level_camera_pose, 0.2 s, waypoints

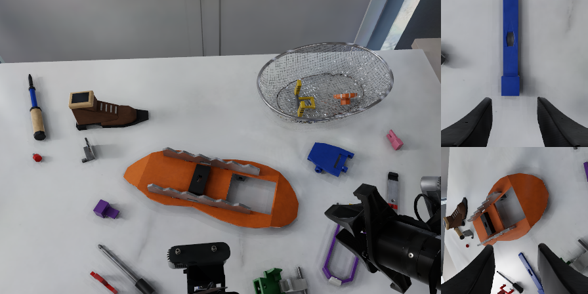R 173 492 198, -49 66 58, 44 75 -49, 39. L -18 580 96, -4 97 24, 100 3 7, 42. Camera 643, 0 83 56, 100 0 0
R543623299451566558544575451039 L495645274496597524600503507042

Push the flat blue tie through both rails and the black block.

R543623299451566558544575451040 L495646274496597524600503507041
